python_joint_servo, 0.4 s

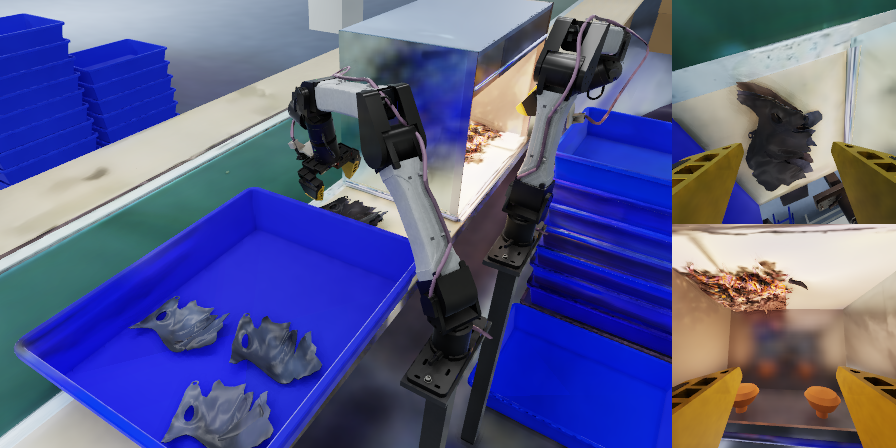R joints -97 94 81 -86 -56 77, 103 -469 230, 83 -2 -55, 0 100 -4, 94. L joints -26 132 120 -74 14 -13, 402 -52 98, -3 -25 -97, -23 -94 25, 87. Camera -174 795 686, 46 -68 -56, -83 -56 -1
right.servo_j([-1.699, 1.633, 1.420, -1.501, -0.976, 1.350])
right.gripper.move(0.094)
left.servo_j([-0.460, 2.301, 2.103, -1.287, 0.236, -0.231])
left.gripper.move(0.087)

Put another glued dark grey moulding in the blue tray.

left.servo_j([-0.460, 2.431, 2.177, -1.304, 0.248, -0.232])
left.gripper.move(0.089)
